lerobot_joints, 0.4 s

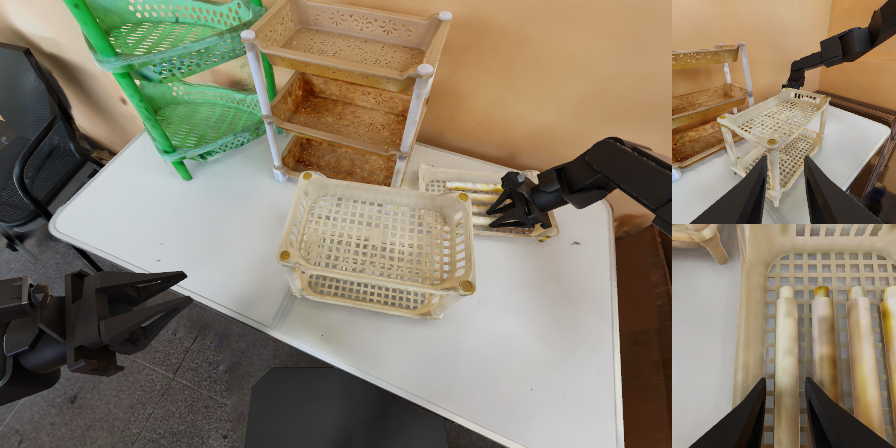R joints -45 40 57 -46 9 69 -21, 558 -316 26, 3 58 -81, 100 -8 -2, 30. L joints -33 -41 16 117 40 -57 1, 321 205 261, 44 -90 -4, -90 -44 0, 28. Torso joints 40. Base. Camera 219 26 586, 50 0 -87, 0 -100 0
{"right_j1.pos": -45.5, "right_j2.pos": 40.2, "right_j3.pos": 56.9, "right_j4.pos": -46.3, "right_j5.pos": 9.2, "right_j6.pos": 69.0, "right_j7.pos": -20.8, "right_grip.pos": 30, "left_j1.pos": -32.7, "left_j2.pos": -41.2, "left_j3.pos": 16.4, "left_j4.pos": 117.5, "left_j5.pos": 40.3, "left_j6.pos": -57.5, "left_j7.pos": 0.8, "left_grip.pos": 28, "t1.pos": 40.0, "forward.pos": 0.0, "left.pos": 0.0, "turn_left.pos": 0.0}

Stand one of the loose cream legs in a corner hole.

{"right_j1.pos": -45.5, "right_j2.pos": 39.1, "right_j3.pos": 58.5, "right_j4.pos": -43.9, "right_j5.pos": 11.3, "right_j6.pos": 67.3, "right_j7.pos": -23.8, "right_grip.pos": 31, "left_j1.pos": -32.7, "left_j2.pos": -41.2, "left_j3.pos": 16.4, "left_j4.pos": 117.5, "left_j5.pos": 40.3, "left_j6.pos": -57.5, "left_j7.pos": 0.8, "left_grip.pos": 29, "t1.pos": 40.0, "forward.pos": -0.1, "left.pos": 0.0, "turn_left.pos": 0.0}
